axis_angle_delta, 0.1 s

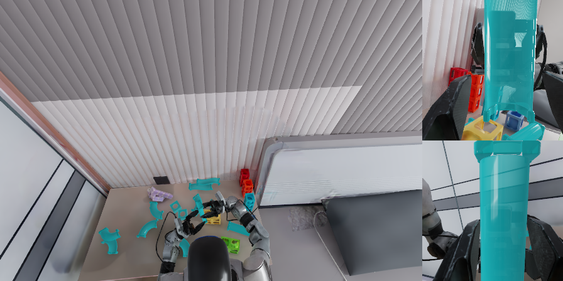R 260 32 221, -26 91 33, 92 33 -19, 39. L 253 35 181, 38 -82 42, -92 -33 18, 60. Camera -47 -11 1051, 66 -4 -75, -10 -99 -3

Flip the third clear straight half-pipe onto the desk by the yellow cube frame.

right position: 0.0 0.0 0.0; rotation: -0.38 -0.92 0.07 0.1; gripper: 0.0
left position: 0.0 -0.2 0.0; rotation: 0.76 -0.23 -0.61 0.7; gripper: 5.6
